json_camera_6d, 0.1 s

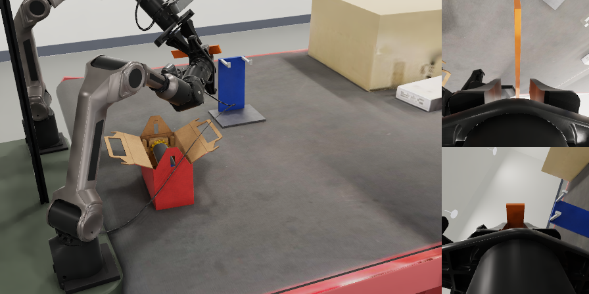R -37 -251 1362, 25 -61 75, 37 78 51, 23. L -76 -273 1391, 69 70 19, 49 -64 59, 36. Camera 692, 0 -88 -47
{"right": {"position": [-0.037, -0.251, 1.362], "rotation": [0.895, -0.157, -0.418, 0.373, 0.778, 0.506], "gripper": 0.023}, "left": {"position": [-0.076, -0.273, 1.391], "rotation": [-0.531, 0.311, 0.788, 0.495, -0.641, 0.586], "gripper": 0.036}}

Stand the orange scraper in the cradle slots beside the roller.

{"right": {"position": [-0.035, -0.250, 1.362], "rotation": [0.894, -0.156, -0.420, 0.373, 0.778, 0.506], "gripper": 0.011}, "left": {"position": [-0.076, -0.275, 1.392], "rotation": [-0.531, 0.312, 0.788, 0.494, -0.641, 0.587], "gripper": 0.000}}
